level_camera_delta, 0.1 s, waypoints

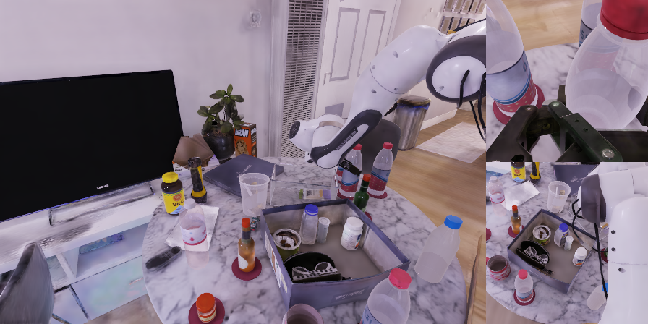R 444 473 844, 80 57 20, 25 0 -97, 66. Camera 600, -1 46 89, 100 2 0

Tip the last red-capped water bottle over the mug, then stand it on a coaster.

R500504500500500500460
